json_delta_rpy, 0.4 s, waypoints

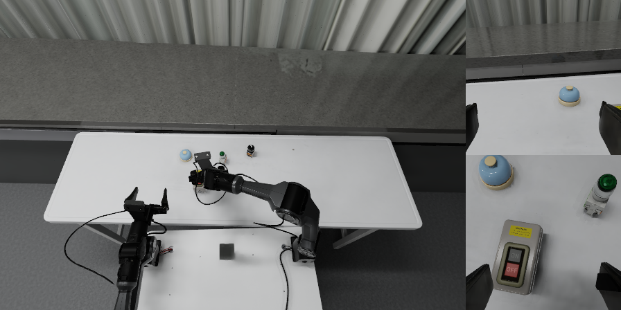R 270 71 139, 55 12 -83, 17 -99 -3, 77. L 184 277 174, 99 -6 -14, -7 -99 -7, 100. Camera -170 -17 1029, 51 -2 -86, -3 -100 0

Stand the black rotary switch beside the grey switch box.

{"right": {"position": {"x": 70.9, "y": -91.0, "z": 32.9}, "rotation": {"roll": 3.0, "pitch": -20.0, "yaw": 21.7}}}
